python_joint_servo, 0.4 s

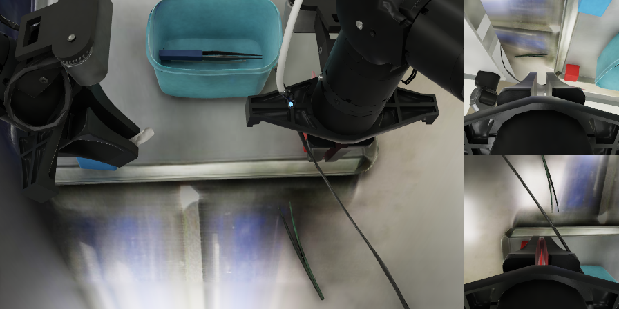R joints 34 102 -75 5 67 30, 273 -107 82, -3 9 -100, -4 100 9, 6. L joints -16 95 -64 -47 67 89, 253 76 143, -14 -66 -74, 98 0 -18, 11. Camera -4 2 713, 39 -3 -92, -3 -100 3
right.servo_j([0.600, 1.775, -1.316, 0.084, 1.177, 0.526])
right.gripper.move(0.006)
left.servo_j([-0.283, 1.666, -1.114, -0.820, 1.171, 1.551])
left.gripper.move(0.011)

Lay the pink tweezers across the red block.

right.servo_j([0.603, 1.812, -1.323, -0.006, 1.171, 0.555])
right.gripper.move(0.000)
left.gripper.move(0.004)
